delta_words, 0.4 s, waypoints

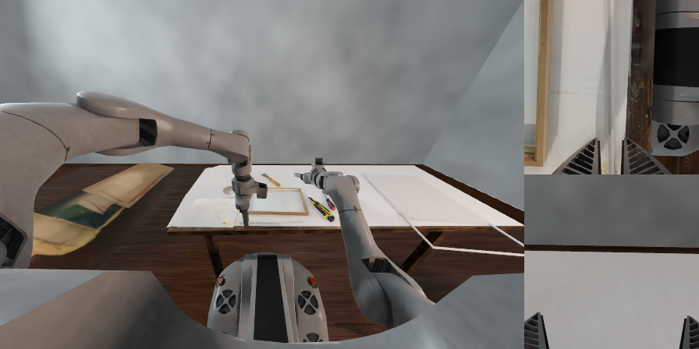R 259 437 753, 0 43 90, 100 0 0, 119. L -72 533 481, 0 100 0, 5 0 -100, 19. Base. Camera 547, 0 50 86, 100 0 0

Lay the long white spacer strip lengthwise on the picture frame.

R right 0 L right 1 up 4 away 3 tipaway 0 close 1
